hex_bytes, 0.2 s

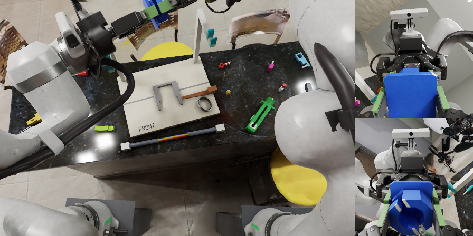R -44 474 432, -88 10 -46, -19 82 53, 55. L -65 476 422, 88 -9 46, 19 -82 -54, 61. Camera 917, -1 95 32, 100 1 0

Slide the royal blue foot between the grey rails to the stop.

7FA7FA7FD8007FF7F3D507F080E7FD800800800B1A
